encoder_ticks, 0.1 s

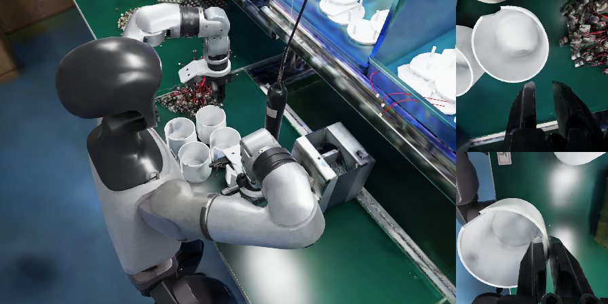R joints -113 -68 84 -41 99 70 10, 172 -92 113, 0 14 -99, 100 -4 -1, 5. L joints -118 69 -114 19 59 -81 -4, 268 218 105, 2 2 -100, 30 95 3, 16. Camera -65 -434 815, 30 54 -79, 87 -48 0
767,1271,3000,1582,3179,2849,2160,5,705,2829,752,2261,2723,1125,2005,16

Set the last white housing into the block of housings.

716,1417,2938,1546,3080,2826,2286,0,634,2762,587,2381,2362,1136,1792,56
